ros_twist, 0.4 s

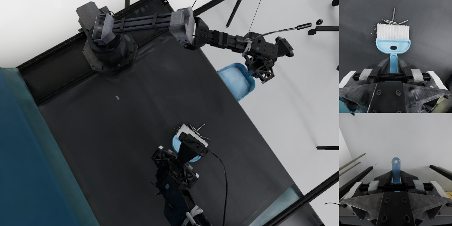R -482 -85 -49, -12 -1 -99, 0 100 -1, 22. L 6 59 81, -24 -7 -97, -35 94 2, 24. Camera 11 9 792, -10 -15 -98, -85 53 0

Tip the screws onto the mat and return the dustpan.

right_twist: {linear: {x: 0.000, y: 0.000, z: 0.000}, angular: {x: 0.00, y: 0.00, z: 0.00}}
right_gripper: {position: 0.000}
left_twist: {linear: {x: -0.127, y: -0.052, z: -0.002}, angular: {x: 0.01, y: -0.04, z: -0.01}}
left_gripper: {position: 0.000}
